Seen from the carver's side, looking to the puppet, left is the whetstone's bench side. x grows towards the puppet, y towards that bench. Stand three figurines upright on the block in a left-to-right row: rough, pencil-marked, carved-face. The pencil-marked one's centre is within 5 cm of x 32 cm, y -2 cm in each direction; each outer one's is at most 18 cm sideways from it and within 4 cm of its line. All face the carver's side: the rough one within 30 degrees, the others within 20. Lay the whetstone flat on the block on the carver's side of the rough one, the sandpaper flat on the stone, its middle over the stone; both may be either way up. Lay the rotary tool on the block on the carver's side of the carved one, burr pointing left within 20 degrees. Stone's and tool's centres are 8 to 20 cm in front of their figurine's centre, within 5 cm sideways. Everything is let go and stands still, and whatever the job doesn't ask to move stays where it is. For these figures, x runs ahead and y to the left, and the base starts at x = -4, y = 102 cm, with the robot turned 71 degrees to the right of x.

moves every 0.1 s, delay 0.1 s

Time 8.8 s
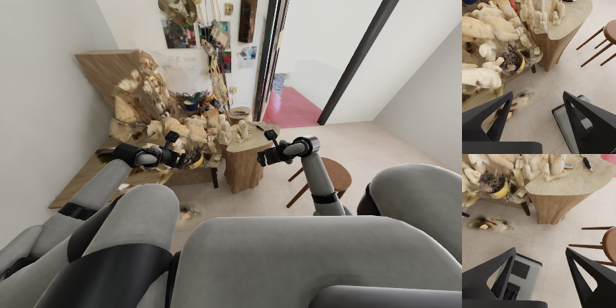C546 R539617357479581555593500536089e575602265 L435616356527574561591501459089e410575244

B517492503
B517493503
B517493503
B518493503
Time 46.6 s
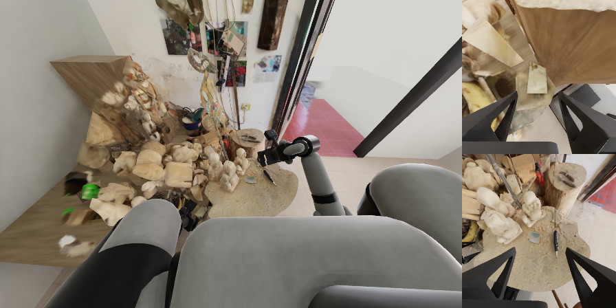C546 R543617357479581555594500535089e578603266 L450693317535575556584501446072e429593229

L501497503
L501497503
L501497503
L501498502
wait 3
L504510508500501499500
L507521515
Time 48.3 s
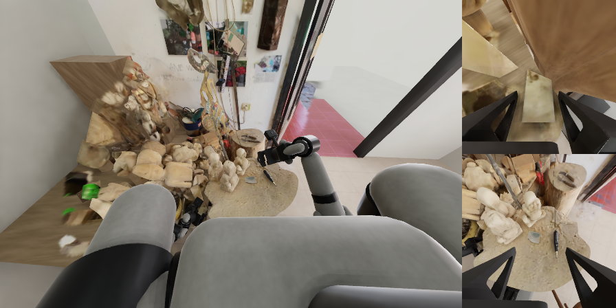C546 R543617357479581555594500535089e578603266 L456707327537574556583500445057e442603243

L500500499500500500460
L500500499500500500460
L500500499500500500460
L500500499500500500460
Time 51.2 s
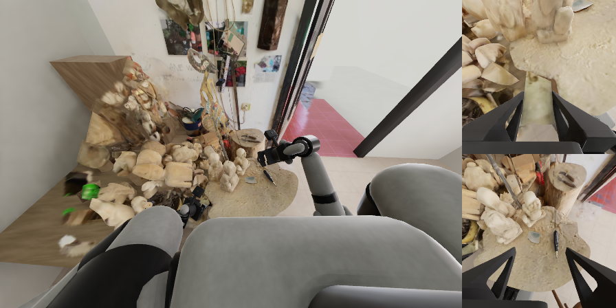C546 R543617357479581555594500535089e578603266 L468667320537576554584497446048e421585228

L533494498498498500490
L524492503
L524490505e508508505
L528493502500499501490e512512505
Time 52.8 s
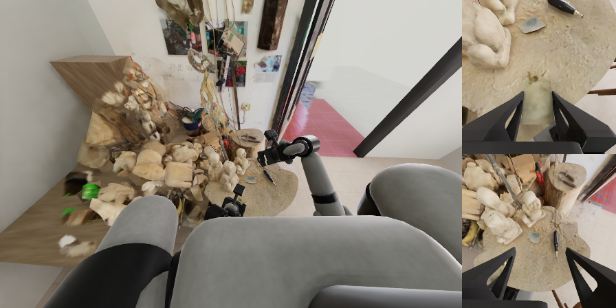C546 R543617357479581555594500535089e579603266 L513662317535580549588491453048e449605229

L509509497
L509510498
L509507499e516504493
L508505500e517504492
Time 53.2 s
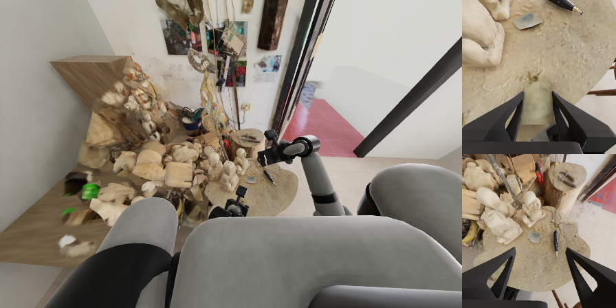C546 R543617357479581555594500535089e579603266 L515665316535580549588491453048e454606227

L507504498
L503506498
L502505500
L502505500e510501496
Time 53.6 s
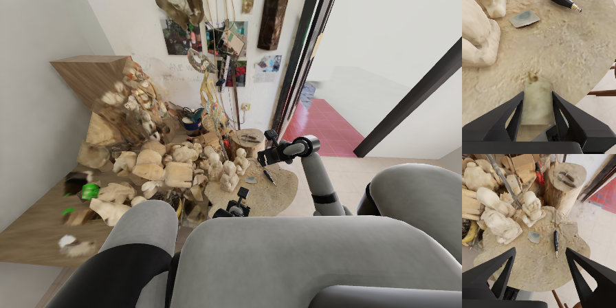C546 R543617357479581555594500535089e579603266 L516668315535580548588490453048e457607225

L502504501e511501495
L503502500
L503501500
L502501500500500500522
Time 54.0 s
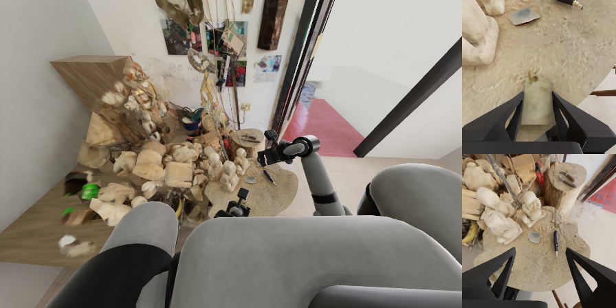C546 R543617357479581555594500535089e579603266 L516669315535580549588490453048e459607224

L502501500500500500522
L501500500500500500520
hold
hold
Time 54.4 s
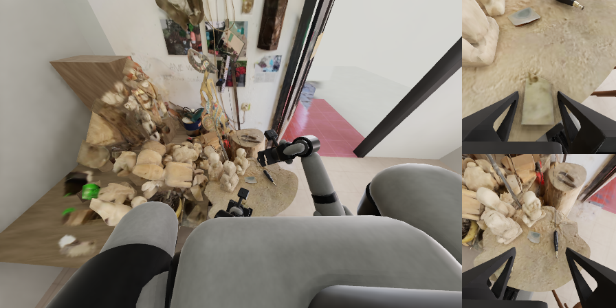C546 R543617357479581555594500535089e579603266 L516669315534580549588491453069e459607224

hold
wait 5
L496482497
L492464493
L486455507501505501500
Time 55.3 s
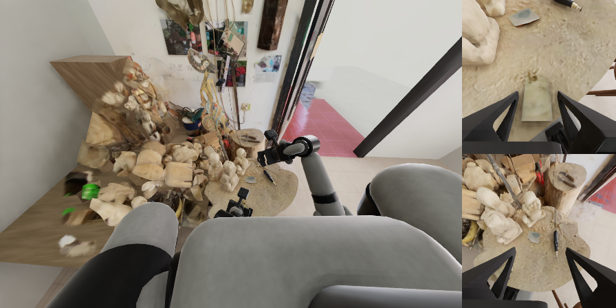C546 R543617357479581555594500535089e579603266 L515662315535580549588490453069e457607225

L481461518500511502500
L476463533501515503500
L474461541502516504500
L475463541501516504500
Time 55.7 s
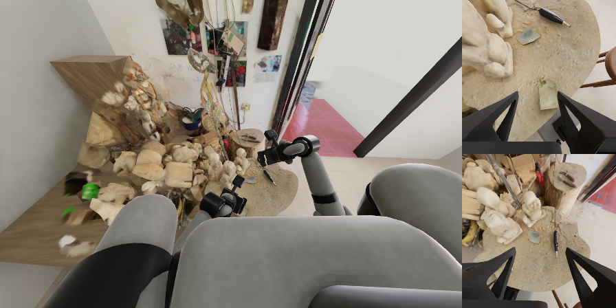C546 R543617357479581555594500535089e579603266 L506647326542582539576492436069e443601239

L475463540502516504500
L474466541502517505500e456456557
L472470540501517505500e458447556
L472476539501515505500
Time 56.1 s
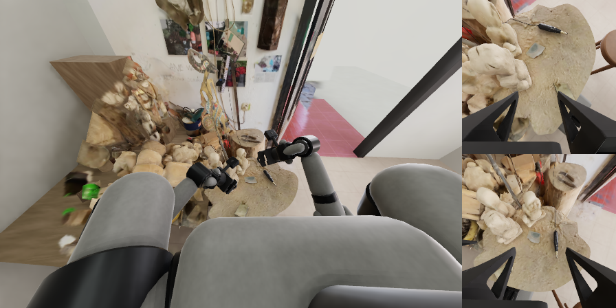C546 R543617357479581555594500535089e579603266 L497635340546583531562496421069e431590257

L478482532501513504500
L481487528500512504500
L478490530501512504500
L477490534502512504500
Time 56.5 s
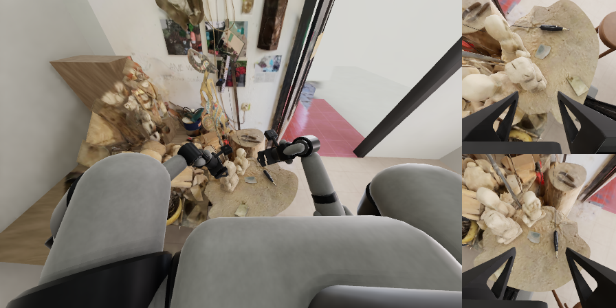C546 R543617357479581555594500535089e579603266 L490631352548585522545497411069e423576270

L479492531501511504500
L481496529500512503509
L483498531501513502509
L486499527501511502505
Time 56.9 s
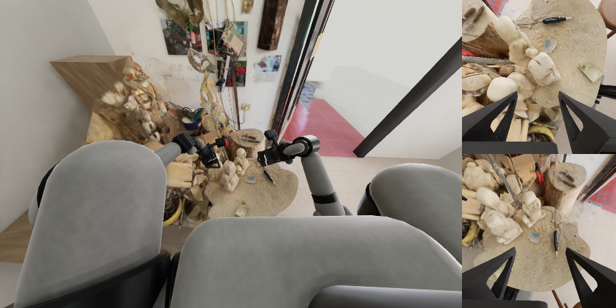C546 R543617357479581555594500535089e578603266 L480631364547587513529499404077e424568278

L487501526501511502507
L488504527501512502507
L487505526500511502500
L495500516501506501500
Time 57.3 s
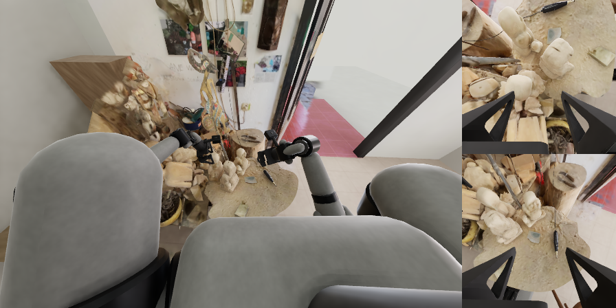C546 R543617357479581555594500535089e578603266 L474635373546589505513499401083e429567285

L497498515502504501507
L495501515501506501506
L493502515500505501500
L495500513501504500500
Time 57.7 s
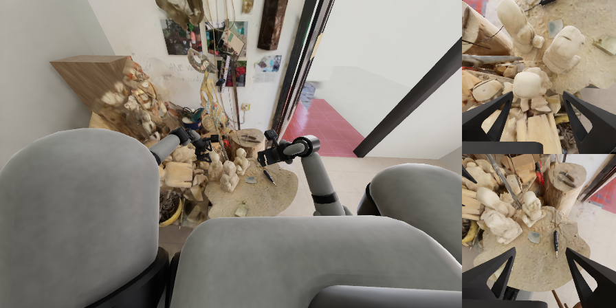C546 R543617358479581555594500535089e578603266 L470637378544590502506499400088e434567290

L499498512501504500500
L498499510
L499498509501502500500
L498498508501503500500
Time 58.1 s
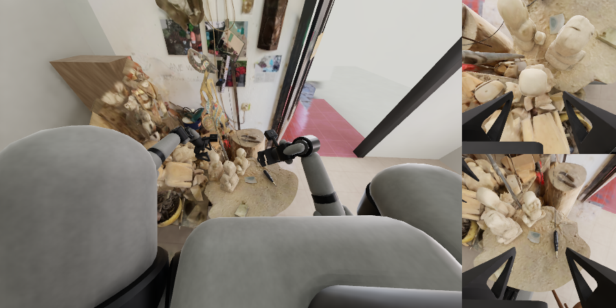C546 R543617358479581555594500535089e578603266 L469638382544590500501500400088e439567294

L497499508
L498498508501502500500
L500496505
L502495503
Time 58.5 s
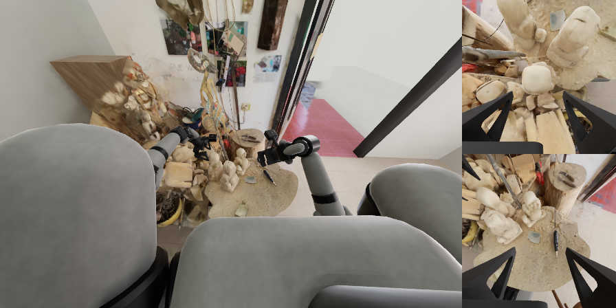C546 R543617358479581555594500535089e578603266 L468639383544590499499500400088e442566296

L501496503
L500496502
L500495503
L499497502
